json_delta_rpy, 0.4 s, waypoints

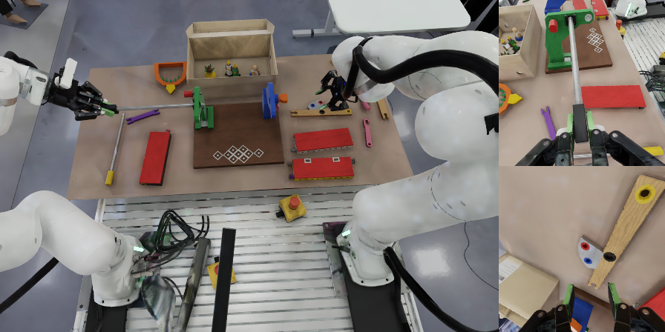R 463 -317 77, 24 43 -87, -89 -25 -37, 51. L 397 387 176, -2 -77 -64, -100 2 0, 17. Camera -193 -21 939, 43 -2 -90, -7 -100 -1

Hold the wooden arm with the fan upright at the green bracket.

{"right": {"position": {"x": -5.4, "y": -41.7, "z": -4.2}, "rotation": {"roll": -20.9, "pitch": 11.7, "yaw": -19.2}}, "left": {"position": {"x": 0.2, "y": -0.2, "z": 0.1}, "rotation": {"roll": 0.0, "pitch": 0.0, "yaw": 0.1}, "grip": 0.00}}
